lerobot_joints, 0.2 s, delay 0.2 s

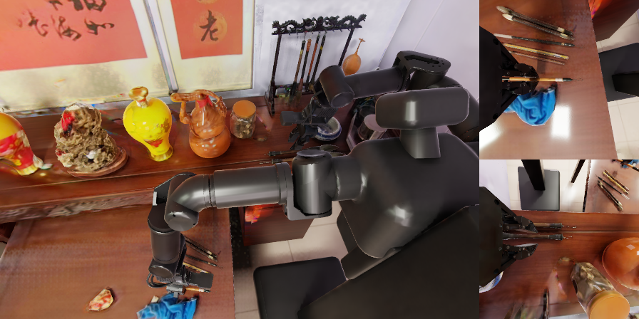R joints -96 -6 96 -96 -83 71 -3, 389 116 312, 17 21 -96, 98 0 18, 31. L joints 124 93 28 -77 -10 -7 14, -66 622 48, 0 4 -100, -97 24 0, 9. Camera -285 424 1173, 58 -7 -81, -12 -99 0
{"right_j1.pos": -95.6, "right_j2.pos": -5.6, "right_j3.pos": 96.3, "right_j4.pos": -96.1, "right_j5.pos": -82.8, "right_j6.pos": 70.9, "right_j7.pos": -3.2, "right_grip.pos": 30, "left_j1.pos": 124.3, "left_j2.pos": 93.2, "left_j3.pos": 27.7, "left_j4.pos": -76.6, "left_j5.pos": -10.1, "left_j6.pos": -7.3, "left_j7.pos": 13.8, "left_grip.pos": 9}

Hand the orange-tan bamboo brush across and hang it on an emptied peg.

{"right_j1.pos": -95.6, "right_j2.pos": -5.6, "right_j3.pos": 96.3, "right_j4.pos": -96.1, "right_j5.pos": -82.8, "right_j6.pos": 70.9, "right_j7.pos": -3.2, "right_grip.pos": 31, "left_j1.pos": 123.7, "left_j2.pos": 92.7, "left_j3.pos": 27.8, "left_j4.pos": -76.8, "left_j5.pos": -10.0, "left_j6.pos": -7.5, "left_j7.pos": 13.2, "left_grip.pos": 0}
